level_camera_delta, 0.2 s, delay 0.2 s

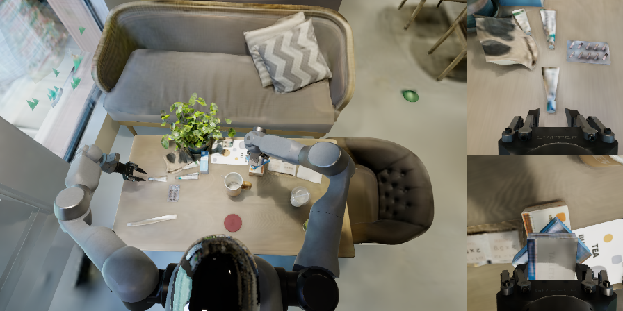R 106 1201 584, 9 96 25, -95 1 30, 66. L -484 1246 493, 53 85 2, 6 -1 -100, 40. Camera 1296, -2 90 44, 100 2 0

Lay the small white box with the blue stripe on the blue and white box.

R501499501500499500524 L500500500500500500499
